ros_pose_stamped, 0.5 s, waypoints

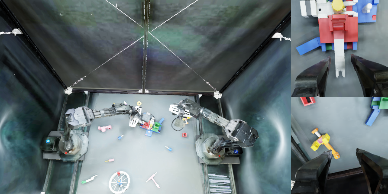R 197 -240 153, 0 0 -100, 28 96 0, 41. L 180 25 39, -8 -32 -94, -96 28 -1, 36. Camera -202 5 1269, 43 -2 -90, 2 -100 3
right_pose: {position: {x: 0.1965, y: -0.2401, z: 0.1531}, orientation: {x: 0.139, y: 0.990, z: -0.001, w: 0.002}}
right_gripper: {position: 0.0409}
left_pose: {position: {x: 0.1800, y: 0.0248, z: 0.0386}, orientation: {x: 0.592, y: -0.788, z: 0.105, w: 0.128}}
left_gripper: {position: 0.0363}

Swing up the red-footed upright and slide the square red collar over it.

right_pose: {position: {x: 0.1965, y: -0.2404, z: 0.1528}, orientation: {x: 0.142, y: 0.990, z: 0.000, w: 0.006}}
right_gripper: {position: 0.0421}
left_pose: {position: {x: 0.1843, y: 0.0395, z: 0.0790}, orientation: {x: 0.595, y: -0.786, z: 0.105, w: 0.129}}
left_gripper: {position: 0.0373}
